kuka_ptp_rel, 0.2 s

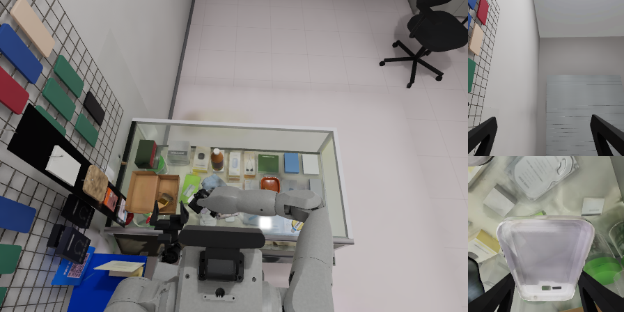R joints -59 -18 101 93 82 47 40, 436 157 15, 17 23 -96, -82 57 -1, 60. L joints -44 7 -4 -135 -6 -42 -13, 319 216 383, 73 4 69, 5 -100 0, 89. Camera 57 -16 1336, 44 0 -90, 5 -100 2

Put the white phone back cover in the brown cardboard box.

R: PTP_REL {A1 -0.57, A2 -0.27, A3 -0.80, A4 1.24, A5 -1.64, A6 0.76, A7 1.63}
R: GRIP(54.0)
